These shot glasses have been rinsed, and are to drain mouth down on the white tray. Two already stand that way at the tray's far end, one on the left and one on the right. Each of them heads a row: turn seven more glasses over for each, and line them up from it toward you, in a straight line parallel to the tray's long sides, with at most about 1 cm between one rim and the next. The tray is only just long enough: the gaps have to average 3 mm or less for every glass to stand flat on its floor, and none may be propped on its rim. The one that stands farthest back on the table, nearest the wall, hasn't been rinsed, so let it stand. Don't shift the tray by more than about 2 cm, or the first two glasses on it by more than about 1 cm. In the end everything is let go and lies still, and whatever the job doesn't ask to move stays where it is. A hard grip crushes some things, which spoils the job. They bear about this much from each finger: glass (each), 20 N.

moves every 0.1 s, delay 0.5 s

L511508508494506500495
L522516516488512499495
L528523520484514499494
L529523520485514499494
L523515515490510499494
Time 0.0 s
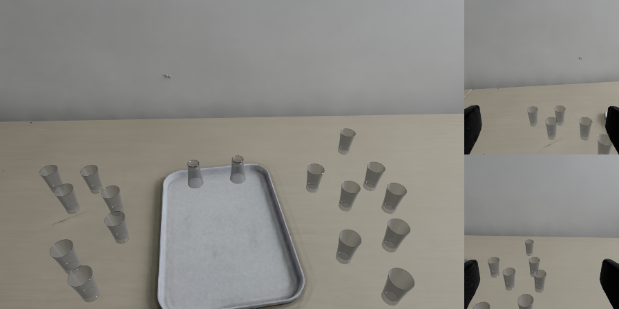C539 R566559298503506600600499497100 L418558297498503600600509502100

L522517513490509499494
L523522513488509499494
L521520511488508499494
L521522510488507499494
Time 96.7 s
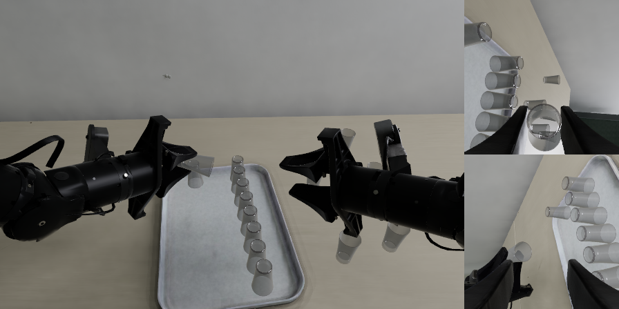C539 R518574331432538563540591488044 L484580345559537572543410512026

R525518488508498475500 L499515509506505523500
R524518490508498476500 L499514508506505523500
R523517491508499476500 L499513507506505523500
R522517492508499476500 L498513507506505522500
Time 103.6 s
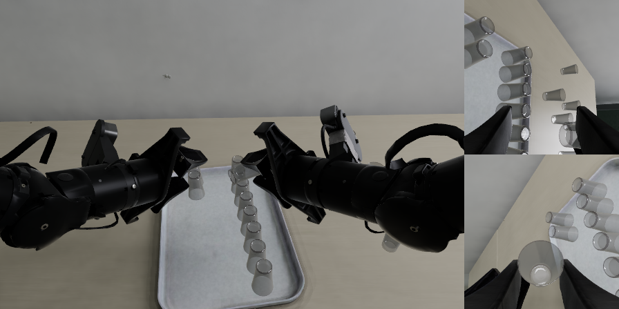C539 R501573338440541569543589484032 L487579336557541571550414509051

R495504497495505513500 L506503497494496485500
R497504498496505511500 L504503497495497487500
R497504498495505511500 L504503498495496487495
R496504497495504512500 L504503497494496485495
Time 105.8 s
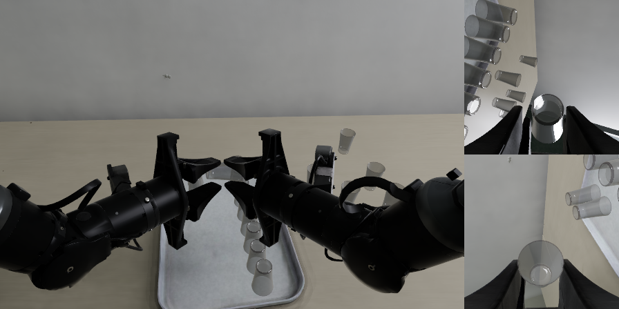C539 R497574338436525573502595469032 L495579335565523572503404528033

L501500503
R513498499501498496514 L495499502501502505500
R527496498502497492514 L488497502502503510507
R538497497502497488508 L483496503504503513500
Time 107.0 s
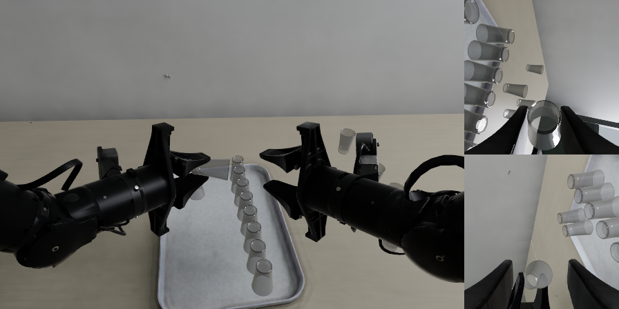C539 R512572337438532572517595472044 L489578338563528572519404521026

R531509493503498482500 L498510509505504518500
R534510493504498479500 L499515509505505520500
R539512493505498475500 L499518510506506524500
R538514492505498474500 L499518509506506525500
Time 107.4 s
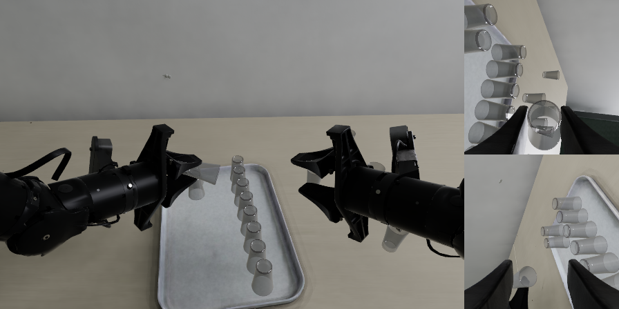C539 R524573335443539572533591477044 L486581341560536571537408515026

R536514492505499474500 L500517508506506525500
R535514493505499474500 L500516507506505524500
R534513494504499473500 L500515506507505524500
R533513495504499474500 L499514506506506524500
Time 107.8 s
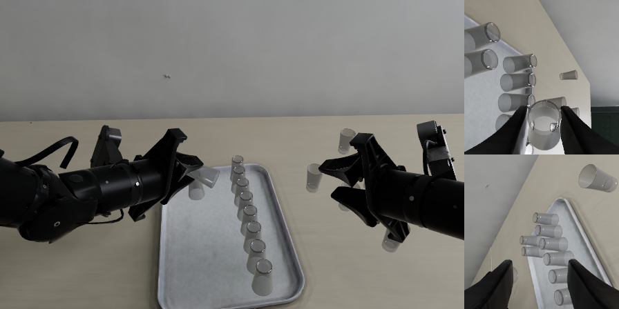C539 R534576333450546573551584481044 L485586343556544570556418506026

R531512496504499474500 L499512505506506524500
R530512496503499475500 L499511505506506523500
R528512496503499475500 L499510504506507522500
R526513496502499476500 L499510503505507522500
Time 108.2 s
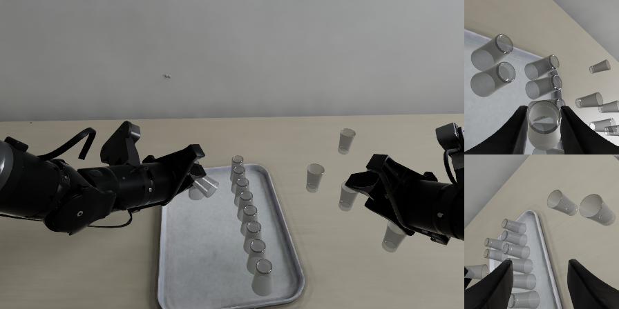C539 R543581330462554575573567488044 L485593345548552570577436496026

R522513496501498476500 L499509503505507522500
R518513496500497479500 L500508502505507520500
R512511496499498485500 L501505502503506514500
R508512496498498487500 L501504501503505512500
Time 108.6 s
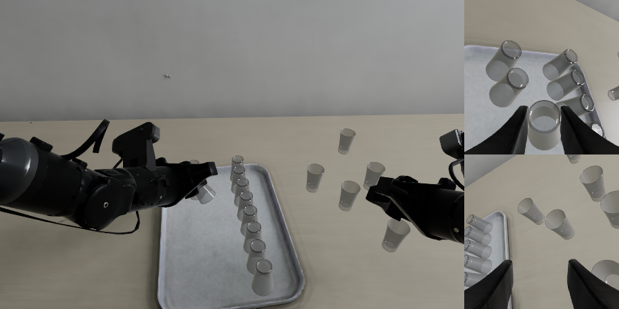C539 R551586329475559577589545494044 L484597347539558571590459485026

R507513496497497487500 L502503501503505511500
R507514496497497487500 L502503501503505512500
R505511496497498491500 L502500502502503508500
R503512496497497491500 L502499503503503509500
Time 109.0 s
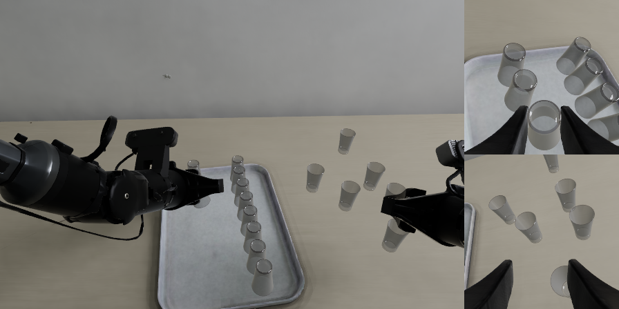C539 R557589328487561578597524497044 L482601348531562572595481476026

R503512497497496489500 L502500503503503510500
R502512497497496489500 L502500502504504511500
R502509498498498493500 L501498502503503507500
R502506498498499497500 L501497503502501503500
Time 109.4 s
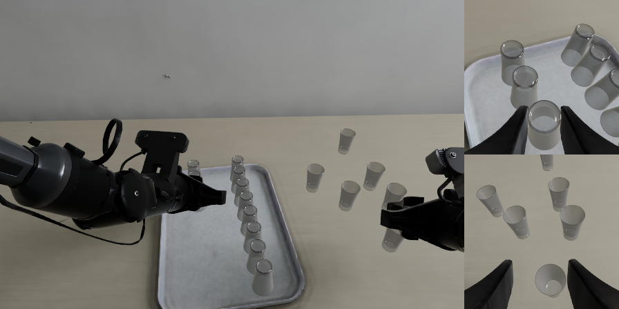C539 R559592327493563577599512500044 L482603348527564572595494470026

R501504498 L502496503
R500503498 L502495503
R499503498 L502495502
R500503498 L502495502
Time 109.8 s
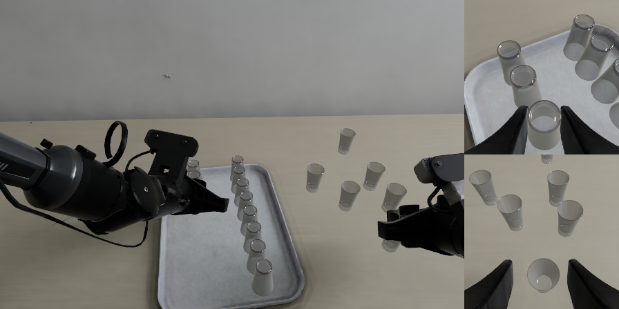C539 R559595327496565576600501504044 L481604348523565573594505466026

R500503498 L502496502
R500503498 L502497502
R500503498 L501498501
R500502499
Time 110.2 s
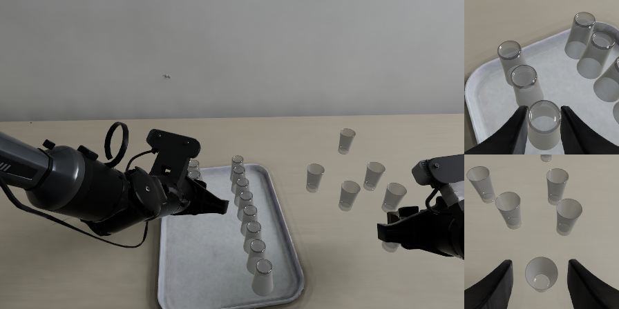C539 R560596327496565576600501504044 L481604348522565573594506466026

hold
hold
hold
hold
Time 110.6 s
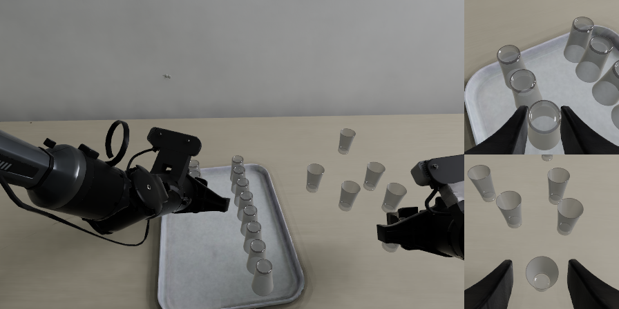C539 R559596326496565576600500505044 L482603349522564574594506466026

R500509504 L499505502502500499500
R500519508 L498510504503500498500
R501521510502501500495 L497512503503500498500
R501517511503501500495 L496513501502500499500
